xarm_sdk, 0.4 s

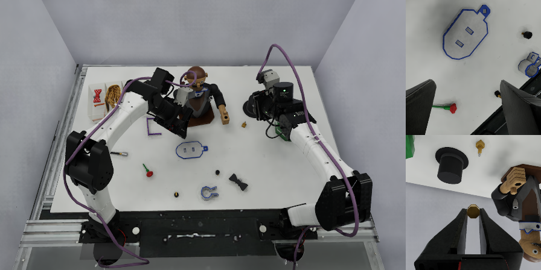R 388 -214 191, 78 23 -58, -34 94 -8, 17. L 320 79 148, 13 -50 -86, -64 -71 31, 78. Camera -170 17 962, 50 -3 -87, -2 -100 3
right.set_servo_cartesian([387.6, -214.4, 191.2, -172.6, 54.0, -154.3])
right.set_gripper_position(157)
left.set_servo_cartesian([319.7, 79.2, 148.0, 160.0, -23.8, -33.7])
left.set_gripper_position(724)

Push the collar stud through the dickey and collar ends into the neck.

right.set_servo_cartesian([388.6, -214.4, 189.2, -172.6, 54.0, -154.4])
right.set_gripper_position(0)
left.set_servo_cartesian([306.0, 64.9, 113.1, 170.3, -14.4, -54.8])
left.set_gripper_position(850)
